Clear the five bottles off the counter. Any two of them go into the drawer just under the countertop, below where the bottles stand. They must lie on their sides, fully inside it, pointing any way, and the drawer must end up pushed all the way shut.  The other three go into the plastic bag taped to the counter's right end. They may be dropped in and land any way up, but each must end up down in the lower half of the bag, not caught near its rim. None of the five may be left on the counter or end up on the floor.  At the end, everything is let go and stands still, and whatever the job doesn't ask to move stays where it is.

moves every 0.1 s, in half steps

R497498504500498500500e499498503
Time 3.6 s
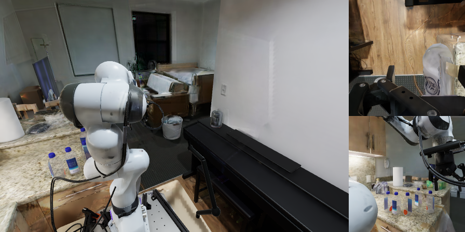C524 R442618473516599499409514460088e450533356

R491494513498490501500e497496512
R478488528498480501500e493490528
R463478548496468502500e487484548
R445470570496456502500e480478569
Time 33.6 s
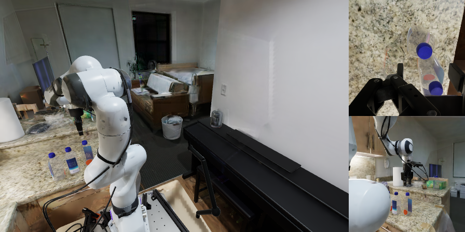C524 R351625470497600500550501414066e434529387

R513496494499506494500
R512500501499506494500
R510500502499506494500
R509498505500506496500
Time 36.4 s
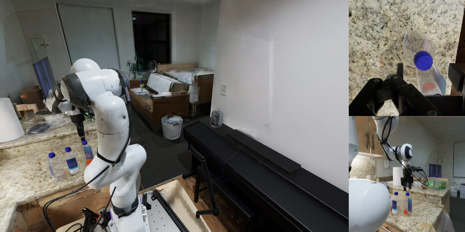C524 R352636470502600499548498412066e431529390

R505570496
R505558496
R505546496
R504528498502502504460
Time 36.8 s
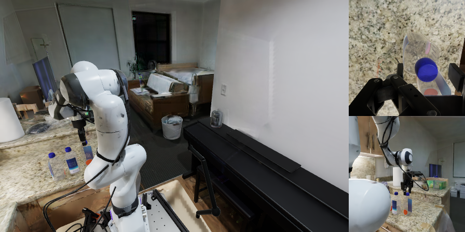C524 R353644469502600499548498412064e429530392

R502514499502502504460
R502506499503502505460
R502504499504500505460
R501504497504500505460
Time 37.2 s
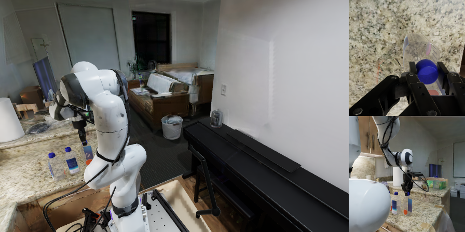C524 R353644470502600499548498412033e428530392

R503504496502500504466
R504504494502500504468
R506504493501500502468
R506504493501500502468
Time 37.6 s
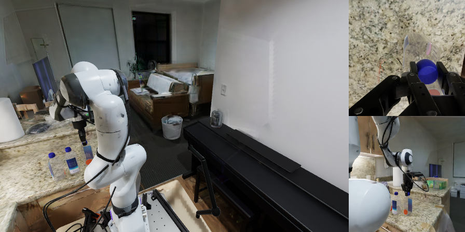C524 R352644470500600500548500412032e429530392

R504504494
R503504496
R503504496
R501504497
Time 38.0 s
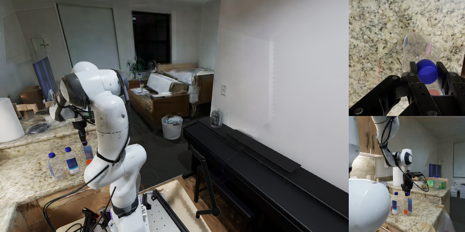C524 R353644469500600501548501412032e430529391

R501464497
R501424497
R501426497
R498432501
R496452502
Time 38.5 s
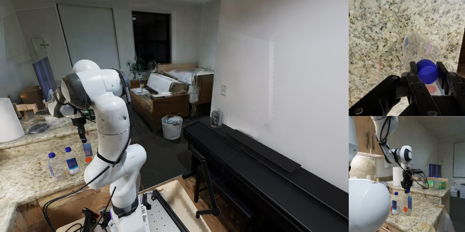C524 R353638469499600501548501412032e432529389

R496470502
R495478504
R494482505
R494486505
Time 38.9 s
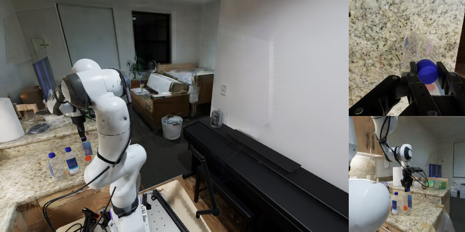C524 R353635469500600500548500412032e433529388

R495492504
R496500502
R498504501
R498506501
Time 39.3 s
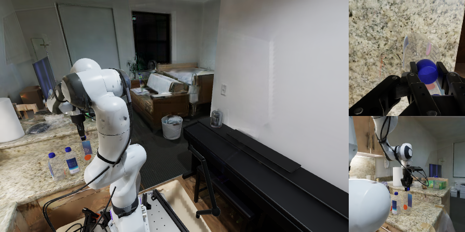C524 R353634469500600500548500412032e433529388

R498506501
R498504501
hold
hold
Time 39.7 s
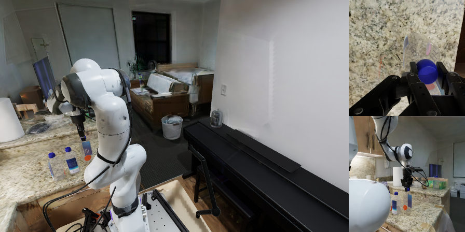C524 R353635469500600500548500412032e432529388

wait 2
R511500515e501500502
R543500548e502500508
R590502592e503502516
R645504635e505502524
R691506658e508502532
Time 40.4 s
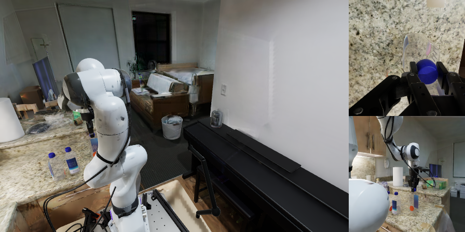C524 R366635482500600500547500412032e433529390

R719506655e511504532
R719508636e513504532
R692506602e513504527
R635506567e508502521
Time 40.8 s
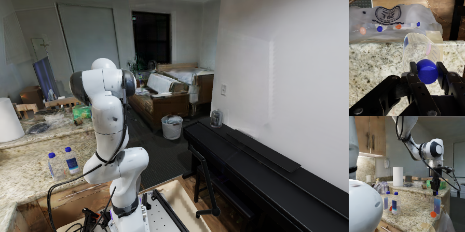C524 R400636502499600499546500411032e435529394

R569504534e503502512
R520502515
R495502504
R490500502
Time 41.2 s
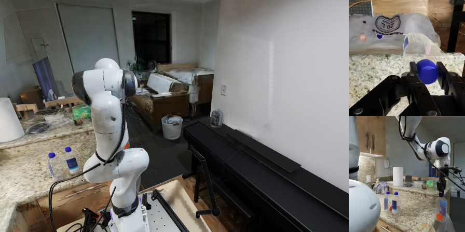C524 R406636504499600499547499412032e436530396

R495500503
hold
R502502504
R502502504
R504502503
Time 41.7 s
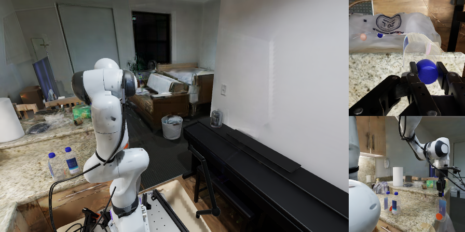C524 R405636504499600499548500412032e436530396

R504502503
hold
hold
hold
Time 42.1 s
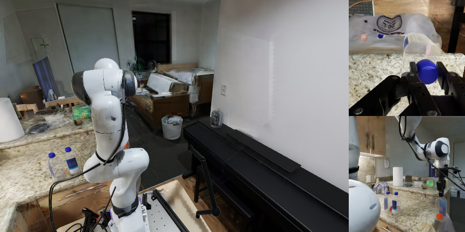C524 R405636505500600500548500412032e436530396

hold
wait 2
R499530498
R499560498
R501584497
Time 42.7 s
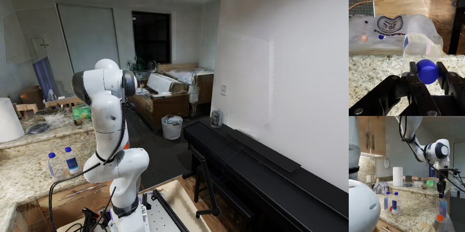C524 R405640505500600501548501412032e435530398

R502600495
R502604495
R500596496
R499570494
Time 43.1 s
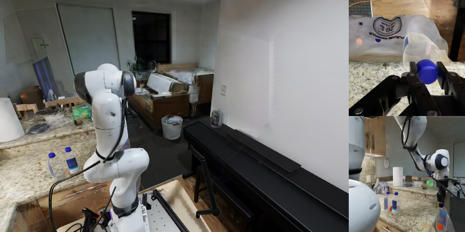C524 R405653505501600500548500412032e433531403

R497556495
R497544495
R497540495
R499536494
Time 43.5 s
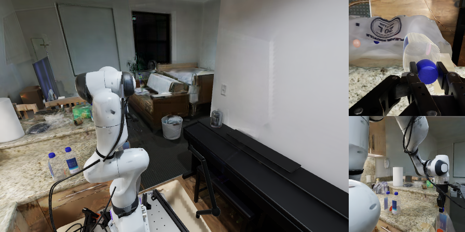C524 R405661505501600500549500413032e431533408

R499532494
R497528495
R497524495
R497522495
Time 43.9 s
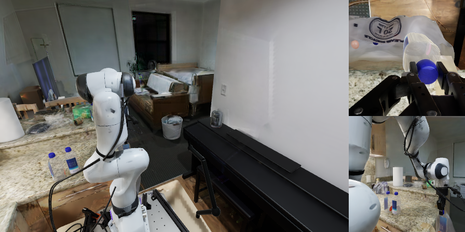C524 R406666505501600500549500413032e430534410

R497522493
R497520493
R497514493499502503534
R497508493499502503534
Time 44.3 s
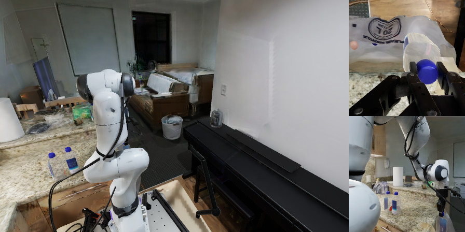C524 R406668505501600500549499413035e430535412

R497502493499502503534
R497500495499502503526
R497500495499502503517
R497500495499502503508
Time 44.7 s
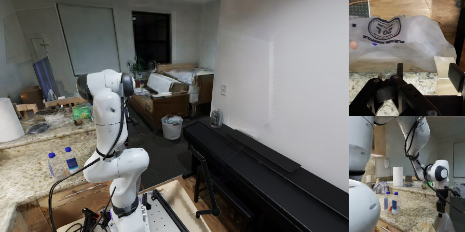C524 R406668505501600500549499413066e430535412

R499500494
R499500494
R500500496
hold
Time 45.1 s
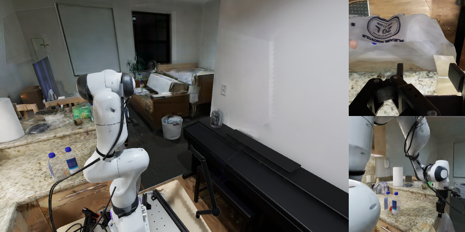C524 R405669505500600500548499412066e430535412

hold
hold
R500496500
R501496497
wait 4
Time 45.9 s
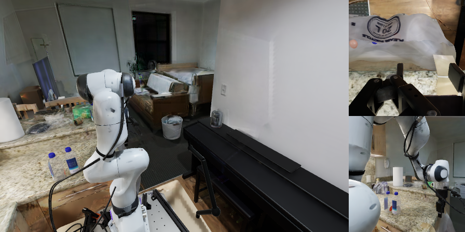C524 R405668504500600500548500412066e430534411

hold
hold
hold
R512492479500500500461
R525484455500500500461
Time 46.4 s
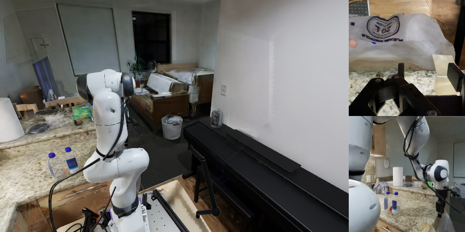C524 R405668504500600500548500412063e430534411

R537476434500500500464
R545470421500500500474
R549466415503500501483
R549464413502500499494
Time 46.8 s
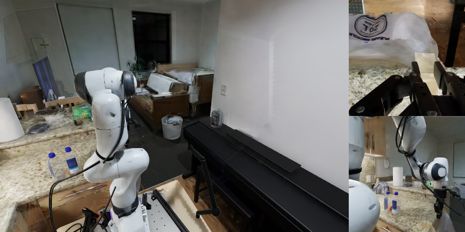C524 R411665493499600499548499412026e434531401

R549464413
R550464414
R541472437
R538474440
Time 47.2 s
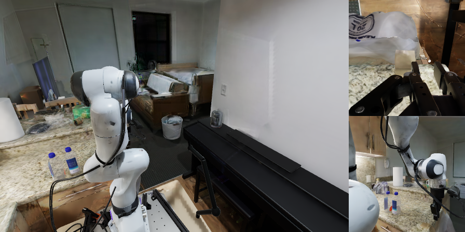C524 R416662483498600500547501412027e439529388

R536474445
R537476447
R530480461
R529482467
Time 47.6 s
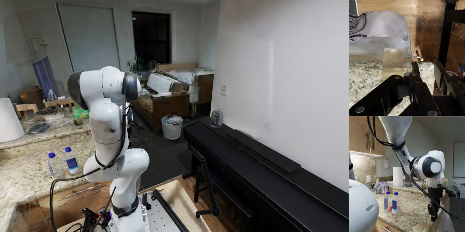C524 R419660477498600500547501412027e442528381

R527482472
R527484474
R527484476
R526486479
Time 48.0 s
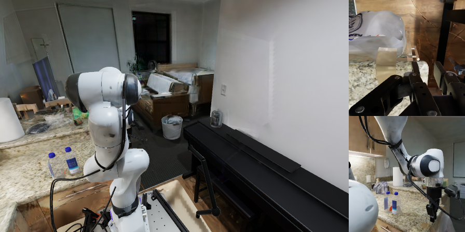C524 R421659473498600500547501412027e443529375

R524486480
R524486480
R523486483
R521488488
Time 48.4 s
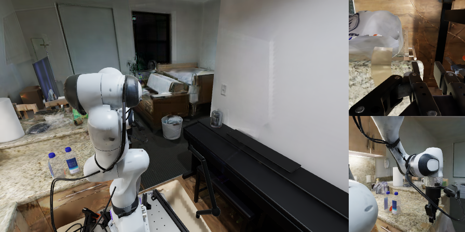C524 R422658470498600500547501412027e444529371

R519490493
R516492497
R515492499
R513494500
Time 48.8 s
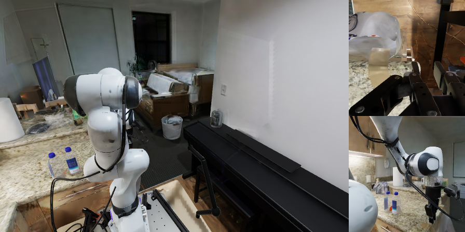C524 R423657469499600500548501412027e445529370

R508494503
R504496503
R500496504
R498498505
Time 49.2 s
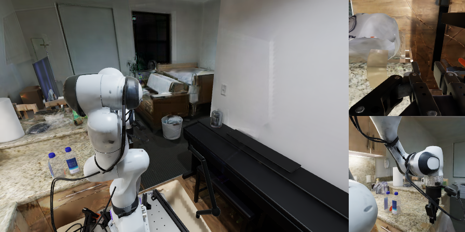C524 R425657469500600500548500412027e445529369

R498498505
R497500504
hold
hold
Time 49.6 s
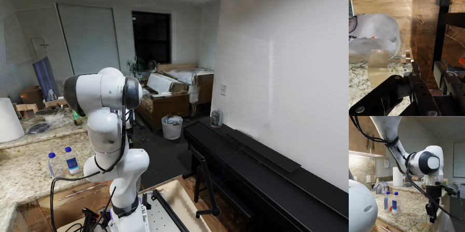C524 R425656469500600500548500412027e445529369

hold
hold
hold
hold
hold
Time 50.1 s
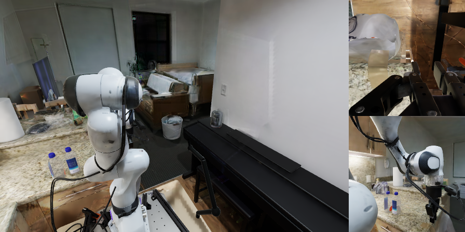C524 R425656469500600500548500412027e445529369

hold
hold
hold
R493500499500494500500e502500499
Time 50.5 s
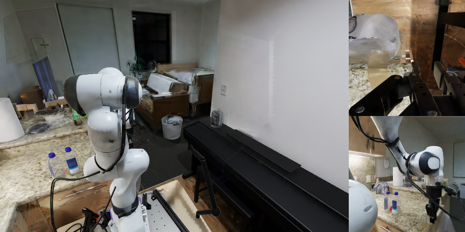C524 R424657469500600500548499412027e445529370

R480500494500482496500e503500501
R461502487498464492500e506500504
R439504478499442487500e509500509
R418504468496420482500e509498514
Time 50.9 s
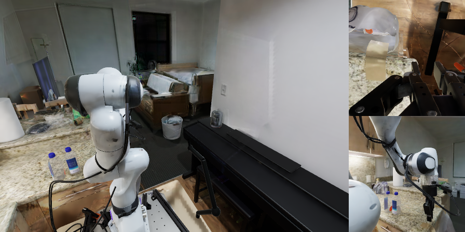C524 R420657468504600500558497419027e446529371

R402506460495400476500e509498520
R388504451495384471500e509498524
R381502443495372467500e506498528
R374500435497360461500e503498530
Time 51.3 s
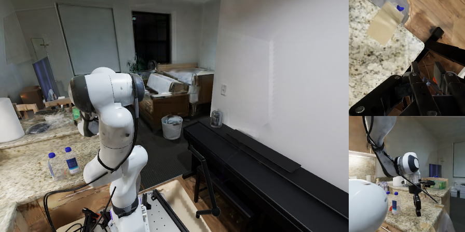C524 R404657461518598505591486460027e447529374

R372496430498352459500e501498530
R369490423501348455500e497498530
R368486416504346452500e494498529
R366482408507348450500e490498527
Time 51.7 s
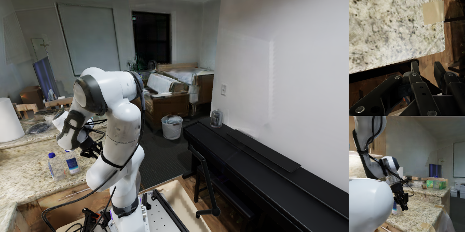C524 R381656448528591530584461539027e447529378

R365478402512350450500e487498524
R369474396516356450500e485498520
R376472392521364450500e484498518
R388472389523374454500e484498514
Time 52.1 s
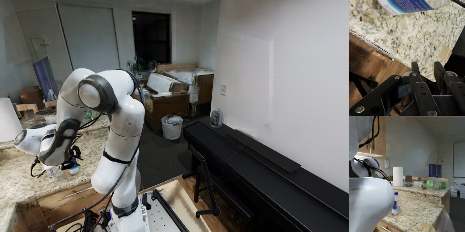C524 R360651432516580557528441576027e445528381

R400472390524388458500e485500511
R414474397522402463500e486500509
R431478409520418468500e487500506
R449482429519436474500e491500504
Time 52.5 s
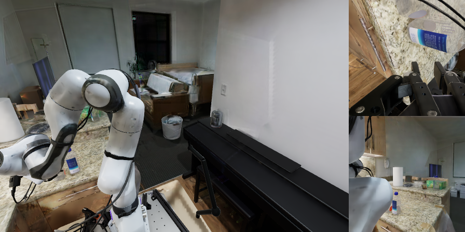C524 R346647416496571570481430569027e443528382

R469490453513456481500e495500503
R487496477507474486500e496500502
R498502492503486488500
R505504502502492490500
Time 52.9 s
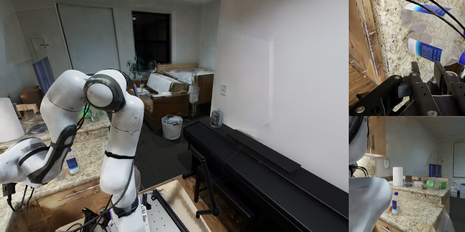C524 R342646411489568573470428563027e443528383

R507504501500496491500
R507504501498496492500
R507506501498496492500
R507506501499498494500
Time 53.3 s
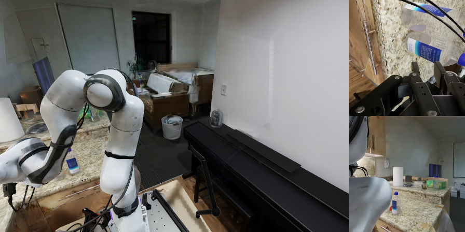C524 R342646411489568573467428562027e442528383

R507506501
R506504499
R506504499
R504502500
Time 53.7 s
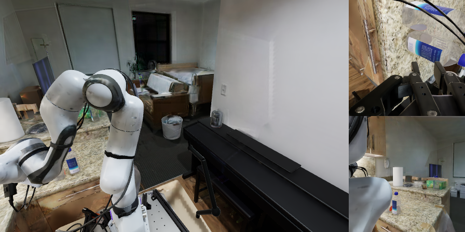C524 R342646412490568573466429561027e442528383

R504502498
R504502498
hold
hold
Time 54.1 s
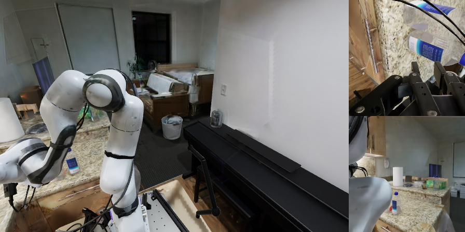C524 R343646411491568573466429562027e442528383

hold
R499528503504500503500
R499554503506500504500
R495580504510500506500
R491598504513498509500
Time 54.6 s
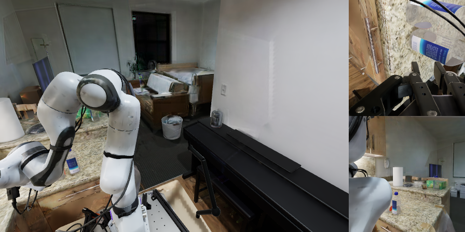C524 R344650412491567574467428561027e438528382

R487608501514496511500
R486610498512496512500
R483610497512496512500
R480608496510498513500
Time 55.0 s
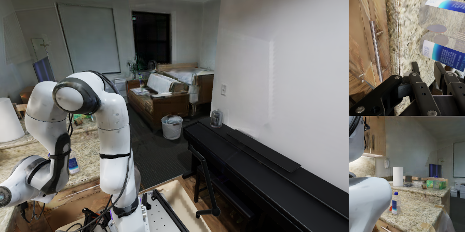C524 R345664414489560579468422555027e423530379

R475608494510498513500
R473608495510498511500
R473610495512496512500
R474608497512496512500
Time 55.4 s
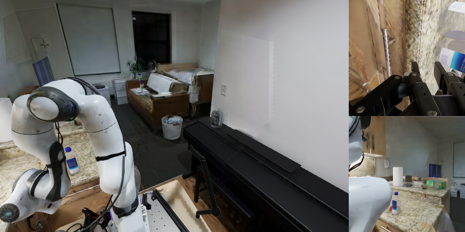C524 R344679415487555583472418550027e404537376

R476602496512496512500
R478594495511496510500
R478580495510496511500
R479558492507496510500
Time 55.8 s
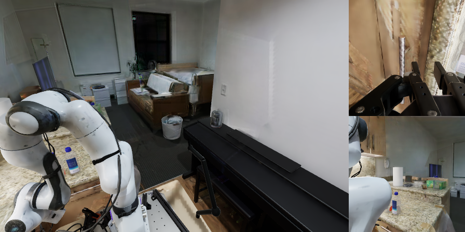C524 R343691415486550586473415545027e390546372

R479548492504496509500
R481540493502496510500
R481534493502496508500
R484532494502496508500
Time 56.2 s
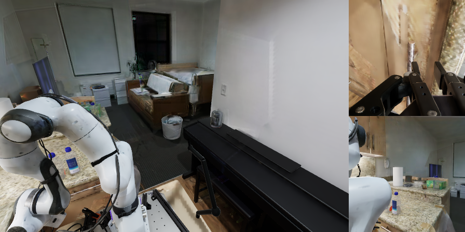C524 R342696415486548587475413543027e384551371

R486530493502496508500
R486530493502496508500
R488530493502494508500
R488530493502494508500
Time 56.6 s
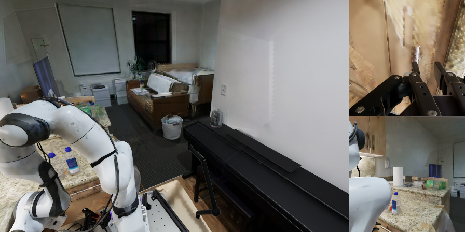C524 R342699415485546587476413542027e382554370

R489524494501494506500
R489518494501496506500
R489512494501496506500
R488508493499496507500
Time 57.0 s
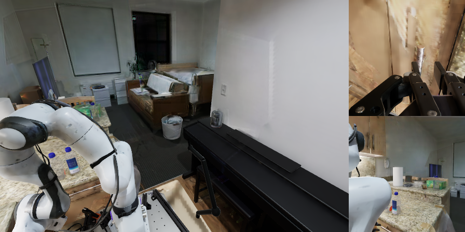C524 R342701416485545588476412541027e380556369

R489508492499496507500
R491508491498496505500
R494508492498496505500
R496506495
